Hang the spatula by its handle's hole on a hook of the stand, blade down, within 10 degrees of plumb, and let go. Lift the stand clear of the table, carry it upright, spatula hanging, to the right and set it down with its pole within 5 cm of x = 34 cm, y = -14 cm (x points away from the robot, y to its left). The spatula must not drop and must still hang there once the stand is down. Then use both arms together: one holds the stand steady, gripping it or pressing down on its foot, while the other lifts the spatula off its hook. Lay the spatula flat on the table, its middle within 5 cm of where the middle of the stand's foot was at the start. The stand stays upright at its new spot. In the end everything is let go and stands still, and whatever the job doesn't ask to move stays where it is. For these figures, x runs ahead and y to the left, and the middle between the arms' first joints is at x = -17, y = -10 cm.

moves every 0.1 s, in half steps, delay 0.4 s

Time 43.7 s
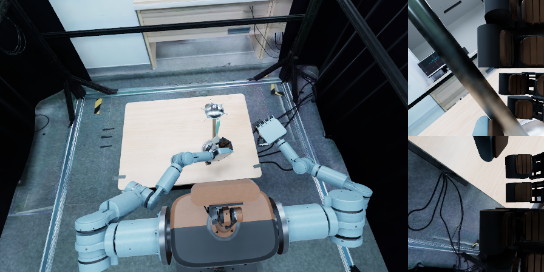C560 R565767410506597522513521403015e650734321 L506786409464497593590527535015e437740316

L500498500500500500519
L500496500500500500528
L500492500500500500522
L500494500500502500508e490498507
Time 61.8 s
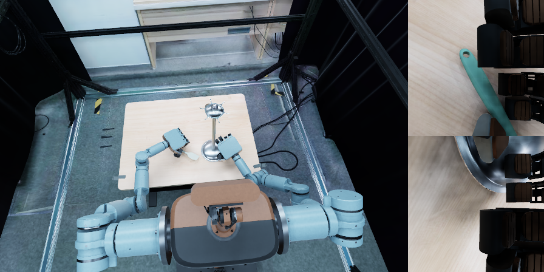C560 R517803407506597522512522403014e597750326 L454805408464593498544519588010e422750313

R516486499 L500490500500500500512
R517484497 L500488500500500500514
R518484496 L499486501500500500510
R520482497 L499486501
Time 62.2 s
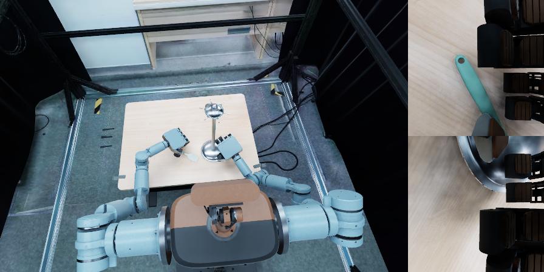C560 R517802406506597522513521403014e599750326 L454804408464593498544519588019e422750313

R521482499 L500488500
R513488499 L500492500
R530472496 L500468500501500501508
R550452493 L500440500501500501508
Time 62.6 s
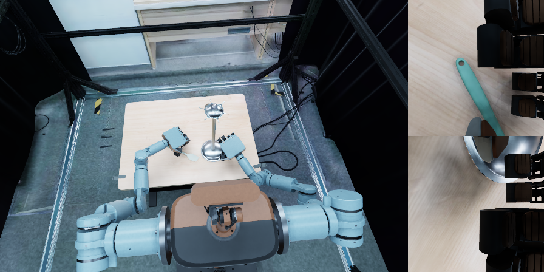C560 R521798406506597522513521403014e605751326 L454801408464593498544519588035e422750313

R551454495 L499438501
R544460496 L497442503
R524478499 L497468503
R507496499 L499492501
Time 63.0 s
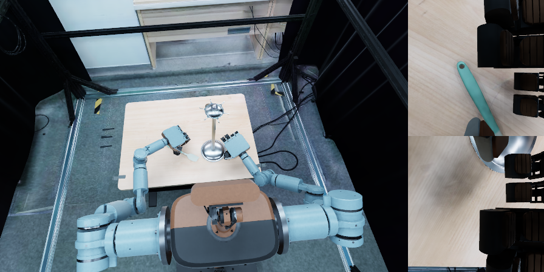C560 R527793405506597522513521403014e613750325 L454795408464593498544519588040e421750312

hold
hold
hold
hold
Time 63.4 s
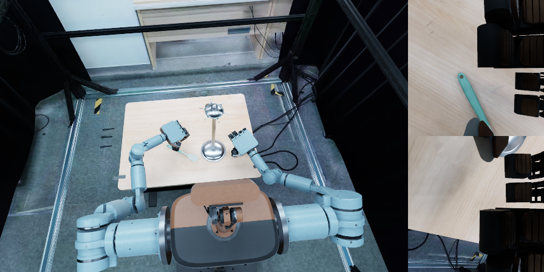C560 R535785405506597522512522403014e622750323 L454785408464593499544518588041e420750313

hold
hold
hold
hold
